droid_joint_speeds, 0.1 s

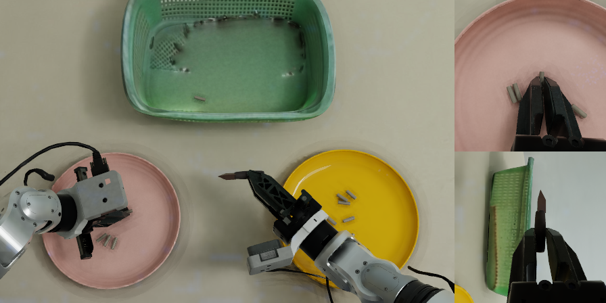R joints -44 -62 85 -9 -23 3 -31, 305 -29 100, 63 78 -5, 6 2 100, 11. L joints -27 71 -46 -7 -36 24 -43, 257 153 17, 24 -57 -79, -92 -40 1, 4. Camera 81 -18 927, 30 3 -95, 11 -99 0

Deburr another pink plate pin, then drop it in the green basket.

[0.00, 0.00, 0.00, 0.00, 0.00, 0.00, 0.00, 1.00, -0.17, 0.12, 0.10, -0.26, -0.16, 0.39, -0.03, 1.00]
